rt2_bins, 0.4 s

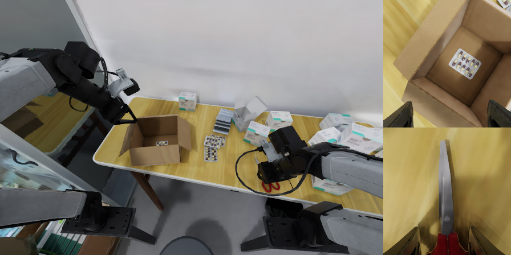R 178 -242 15, 25 10 -96, 26 -96 -3, 43. L 278 238 208, 32 -37 -87, -73 -68 1, 65. Camera -75 -2 570, 64 6 -76, 6 -100 -3

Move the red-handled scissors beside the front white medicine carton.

0 126 126 153 127 130 129 141 128 128 128 128 128 128 89
